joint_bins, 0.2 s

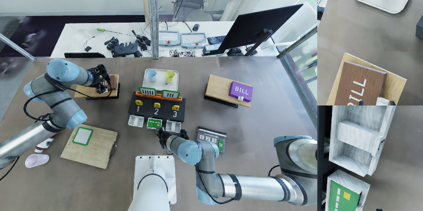R joints 6 -69 113 -65 77 164, 255 -30 113, 31 39 -87, -92 -9 -37, 0. L joints -47 -112 -113 -92 -100 9, 560 315 226, 39 5 -92, -84 -38 -38, 40. Camera 192 -36 802, 35 0 -94, -1 -100 -1

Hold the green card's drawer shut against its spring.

129 130 124 130 129 128 0 144 115 129 135 140 84 169
